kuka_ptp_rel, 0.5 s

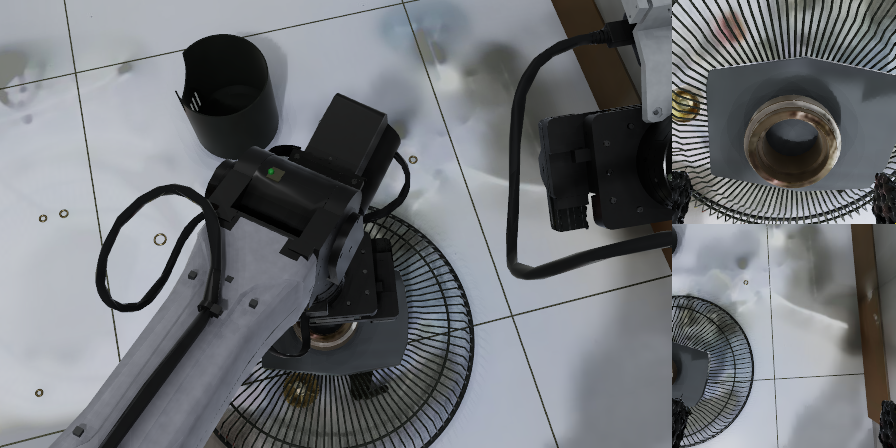R joints -13 77 99 -83 -6 -12, 277 -225 312, 48 -1 -87, -1 -100 0, 94. L joints -36 99 81 -66 -1 -31, 273 -14 120, 8 -5 -100, -10 -99 4, 89. Camera 72 3 787, 37 -7 -93, -18 -98 0

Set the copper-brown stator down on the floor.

R: PTP_REL {A1 0.13, A2 0.49, A3 0.04, A4 0.08, A5 0.10, A6 -0.49}
L: PTP_REL {A1 -0.74, A2 0.01, A3 -2.54, A4 2.77, A5 -0.08, A6 -0.03}
L: GRIP(88.3)
